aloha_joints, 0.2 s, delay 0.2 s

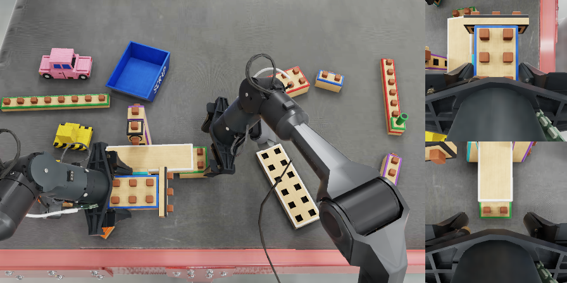R joints 22 116 -96 22 65 105, 377 -37 75, 0 39 -92, 100 1 0, 84. L joints -10 81 -55 -30 54 -85, 272 133 104, 19 -46 -87, -98 0 -21, 63. Camera -6 -4 840, 46 -5 -88, -4 -100 3
[-0.173, 1.410, -0.956, -0.528, 0.944, -1.486, 0.74, 0.390, 2.017, -1.670, 0.382, 1.127, 1.838, 0.98]

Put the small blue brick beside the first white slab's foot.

[-0.173, 1.410, -0.956, -0.528, 0.944, -1.486, 0.26, 0.391, 2.051, -1.609, 0.416, 1.048, 1.796, 0.99]
